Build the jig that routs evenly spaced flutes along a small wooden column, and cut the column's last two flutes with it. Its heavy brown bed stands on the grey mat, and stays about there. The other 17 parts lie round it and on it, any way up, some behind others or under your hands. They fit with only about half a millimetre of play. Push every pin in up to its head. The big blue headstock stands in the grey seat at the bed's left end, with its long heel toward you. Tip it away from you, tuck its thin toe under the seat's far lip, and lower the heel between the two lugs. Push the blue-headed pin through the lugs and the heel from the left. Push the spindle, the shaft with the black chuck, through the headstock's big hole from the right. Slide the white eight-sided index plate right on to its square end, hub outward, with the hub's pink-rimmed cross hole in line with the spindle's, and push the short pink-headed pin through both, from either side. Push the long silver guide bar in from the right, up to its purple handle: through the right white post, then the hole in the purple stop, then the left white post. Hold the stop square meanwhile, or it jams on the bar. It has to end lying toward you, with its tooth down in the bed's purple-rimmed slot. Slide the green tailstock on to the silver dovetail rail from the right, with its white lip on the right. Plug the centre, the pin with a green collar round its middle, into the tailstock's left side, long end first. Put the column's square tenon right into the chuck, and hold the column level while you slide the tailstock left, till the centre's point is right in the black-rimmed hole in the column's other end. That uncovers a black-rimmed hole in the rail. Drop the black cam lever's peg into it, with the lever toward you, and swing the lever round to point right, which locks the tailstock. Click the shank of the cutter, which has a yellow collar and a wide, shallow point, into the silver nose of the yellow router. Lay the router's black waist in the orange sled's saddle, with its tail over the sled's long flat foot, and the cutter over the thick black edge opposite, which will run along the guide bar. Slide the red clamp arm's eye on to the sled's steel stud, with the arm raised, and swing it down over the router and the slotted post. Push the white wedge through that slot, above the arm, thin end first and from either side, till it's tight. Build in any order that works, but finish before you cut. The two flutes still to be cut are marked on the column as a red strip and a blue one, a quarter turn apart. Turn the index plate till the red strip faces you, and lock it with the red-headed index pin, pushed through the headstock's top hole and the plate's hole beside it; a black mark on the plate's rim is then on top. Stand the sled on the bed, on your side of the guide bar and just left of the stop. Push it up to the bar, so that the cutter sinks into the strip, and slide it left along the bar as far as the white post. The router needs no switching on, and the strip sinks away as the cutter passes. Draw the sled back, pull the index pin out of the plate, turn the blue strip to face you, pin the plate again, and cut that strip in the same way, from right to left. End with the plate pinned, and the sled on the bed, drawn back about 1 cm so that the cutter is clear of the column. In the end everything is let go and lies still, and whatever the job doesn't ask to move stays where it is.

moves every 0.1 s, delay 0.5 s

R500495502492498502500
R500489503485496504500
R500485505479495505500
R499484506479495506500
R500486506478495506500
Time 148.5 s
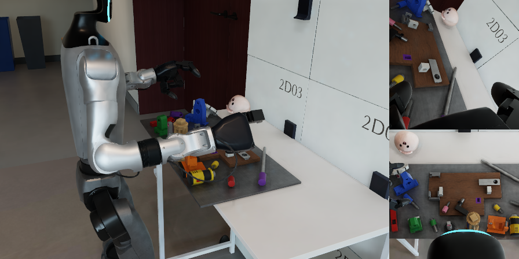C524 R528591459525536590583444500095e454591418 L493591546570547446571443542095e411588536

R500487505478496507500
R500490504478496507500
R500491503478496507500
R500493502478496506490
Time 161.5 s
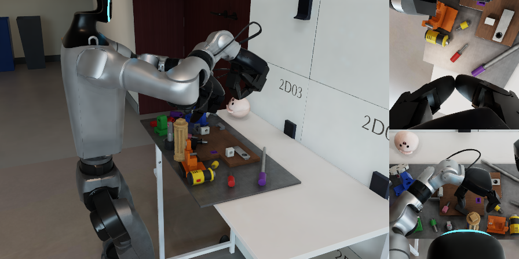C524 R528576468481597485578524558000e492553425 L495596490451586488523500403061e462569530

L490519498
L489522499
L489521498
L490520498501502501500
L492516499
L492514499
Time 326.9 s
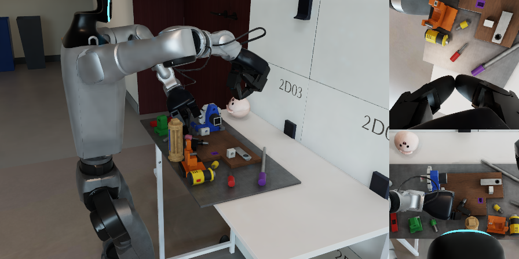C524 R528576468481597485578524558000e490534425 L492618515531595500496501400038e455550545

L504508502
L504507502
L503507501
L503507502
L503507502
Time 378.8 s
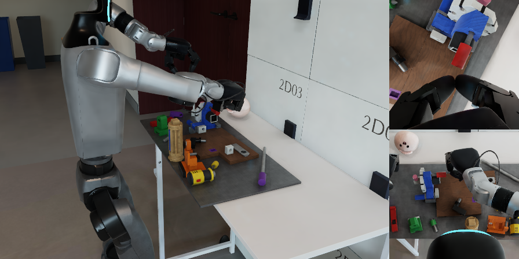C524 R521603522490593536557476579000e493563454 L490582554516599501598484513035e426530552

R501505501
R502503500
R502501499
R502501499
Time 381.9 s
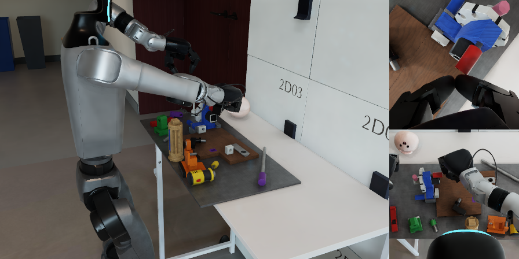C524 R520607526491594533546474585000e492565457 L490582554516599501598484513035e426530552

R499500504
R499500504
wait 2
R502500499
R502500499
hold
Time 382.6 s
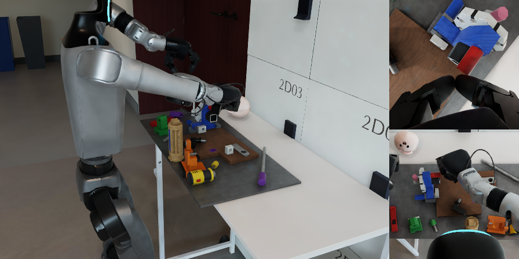C524 R519607527491594533545474585000e491565458 L490582554516599501598484513035e426530552

R500500501
R499500503
R499500504
R498499506
R497499505
R496499504
R496499504
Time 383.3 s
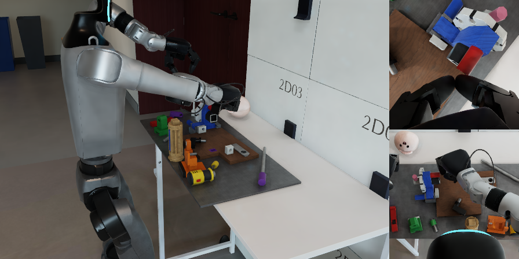C524 R519607527491594533546474585000e491565459 L490582554516599501598484513035e426530552

R496499504
R496499504
R496499503
R496499503
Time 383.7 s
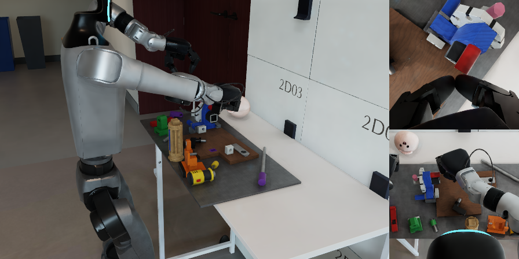C524 R520607528492594532547475584000e491565460 L490582554516599501598484513035e426530552

R496499503
R496499503
R496499503
R496499503
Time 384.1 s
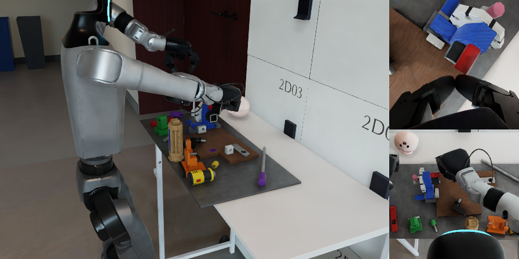C524 R520607528492594533547475584000e491565460 L490582554516599501598484513035e426530552

R497499503
R497499502
R497499502
R497499502
R497499502
R497499502
R498500502
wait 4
R504498490
R509495480499501500500
R510500470496508501514
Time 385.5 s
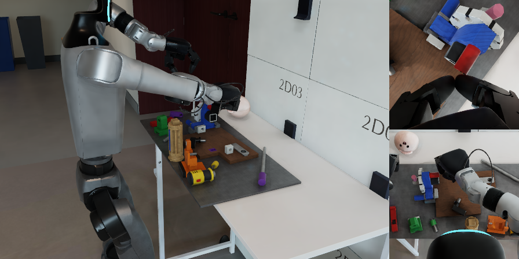C524 R519607528492594533547474585000e491565460 L490582554516599501598484513035e426530552

R517508460491519501510
R520514454488526501520
R520515453487528501517
R520515451487528501524
R521515450486528501520
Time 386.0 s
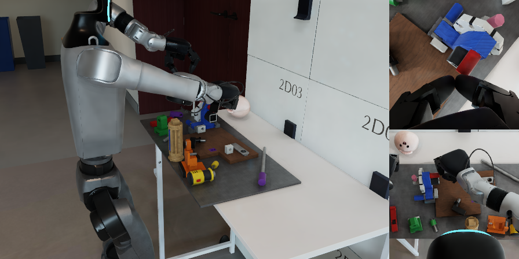C524 R517605527489593534543473586000e492564457 L490582554516599501598484513035e426530552

R520514452487527500524
R518512456488524500519
R517511460490521500515
R516507468492516499511
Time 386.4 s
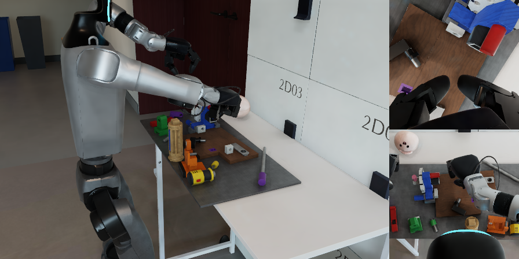C524 R519609515492596526563484576013e493564452 L490582554516599501598484513035e426530552

R515507471492514499509
R514506472493514499507
R513507472493514499506
R513506473493513499506
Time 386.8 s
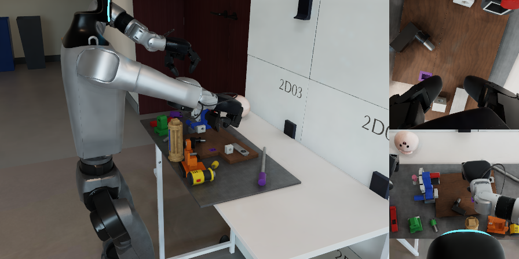C524 R521612506495598518577492564027e493565450 L490582554516599501598484513035e426530552

R512505474493512499506
R512506474493511499505
R512506474493511499505
R512505476494511499505
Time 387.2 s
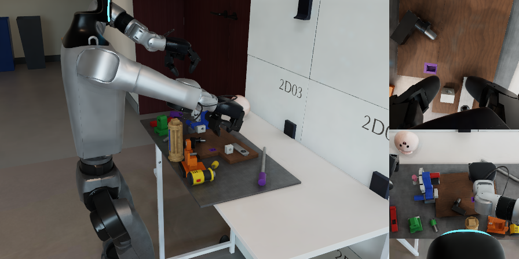C524 R522614502495599514582496557031e493566450 L490582554516599501598484513035e426530552

R511504478494510498505
R510504480495508498505
R510503481495507498505
R510503482496506499505
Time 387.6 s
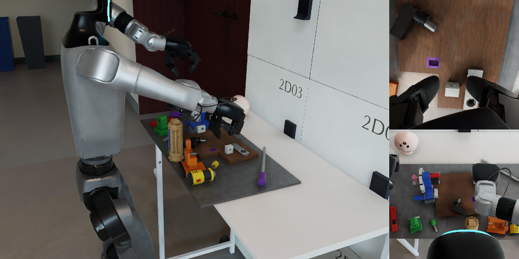C524 R523615498495599511586498551031e493567450 L490582554516599501598484513035e426530552

R510503482496506498505
R510503482496506498505
R508502486496505499505
R505500492498503499505
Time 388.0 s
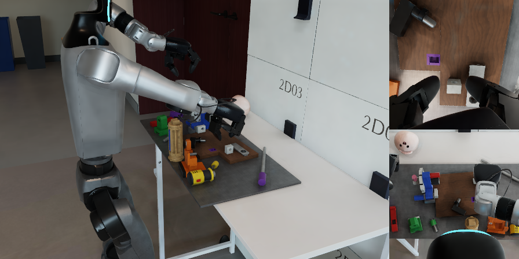C524 R523615497496599510587499549031e493567450 L490582554516599501598484513035e426530552

R503500495498502499505
R502500498499501499505
R501500499500500499505
R501500500500499500505
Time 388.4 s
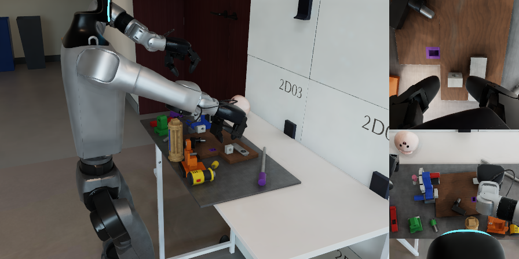C524 R525616494496600509589499546031e493567449 L490582554516599501598484513035e426530552

R500500501500499500505
R499500501500500500505
R500500500500500500505
R500499500500500500505
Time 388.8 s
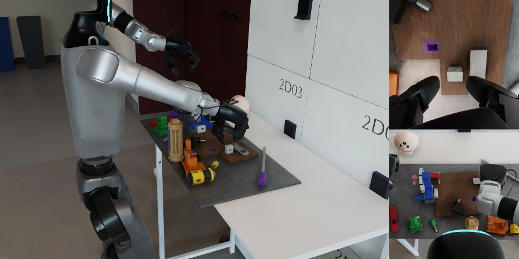C524 R526616493497600507590499543031e493567449 L490582554516599501598484513035e426530552

R500500500500500500505
R500500500500500500505
R500504501500500500506
R499508502500500500506
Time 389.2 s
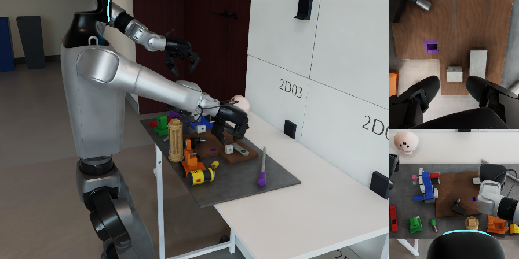C524 R526616493497600507590500544031e493567449 L490582554516599501598484513035e426530552

R500508501500500500506
R500508500500500500506
R500508500500500500506
R499509500500500500506
R499509500499500500506
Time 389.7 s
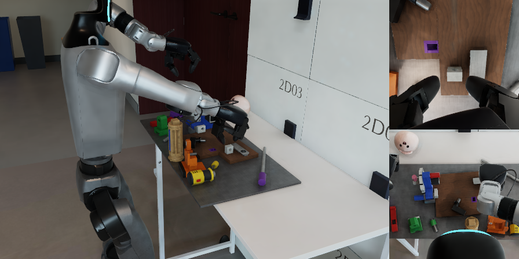C524 R526617493497600507590500544032e493568449 L490582554516599501598484513036e426530552

R499509500499499500506
R499510500499499500506
R499507500
R499504500
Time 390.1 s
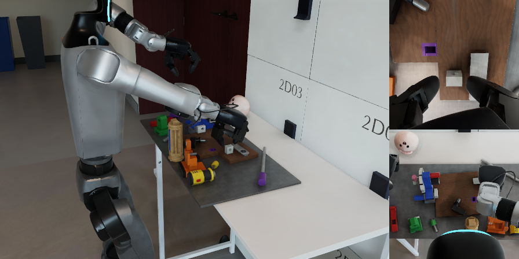C524 R526619493497600507590499544032e492569450 L490582554516599501598484513036e426530552

R500502499
R500502499
R500502499
R499502499500500500465
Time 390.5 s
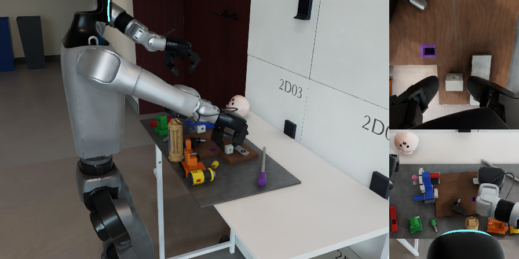C524 R526622494497600507590500544033e491570450 L490582554516599501598484513036e426530552

R499502499500500500465
R499501500500500500476
R499500500500500500483
R499501500500500500483
R499500500500500500483
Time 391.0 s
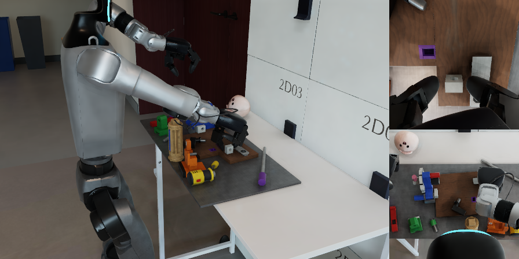C524 R526622494497600507590500544026e491570450 L490582554516599501598484513036e426530552

hold
hold
hold
hold
R500501497500501501490
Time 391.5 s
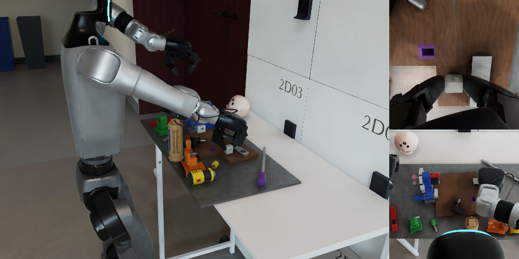C524 R526622493498600507590499545020e491571450 L490582554516599501598484513036e426530552

R501500494500502501490
R502501491500503501490
R503501489499504500490
R504501487499505500490
R504501484499506500490
